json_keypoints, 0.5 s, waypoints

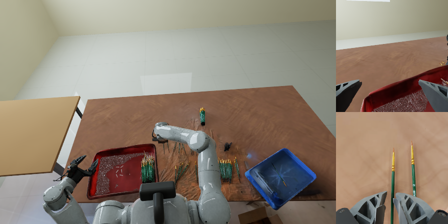R 541 -21 21, 26 1 -97, 3 -100 0, 15. L 357 409 217, 89 -35 -28, -37 -93 -1, 79. Camera -120 -42 1152, 65 -3 -76, -8 -100 -3
{"right": {"points": [509.3, -22.1, 136.4, 540.1, -3.7, 20.6, 541.1, -38.5, 20.5]}, "left": {"points": [250.0, 451.3, 251.5, 338.9, 363.3, 217.1, 375.3, 455.2, 217.9]}}

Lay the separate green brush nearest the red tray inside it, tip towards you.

{"right": {"points": [508.6, -20.8, 129.0, 539.6, -1.5, 13.3, 540.6, -37.5, 13.2]}}
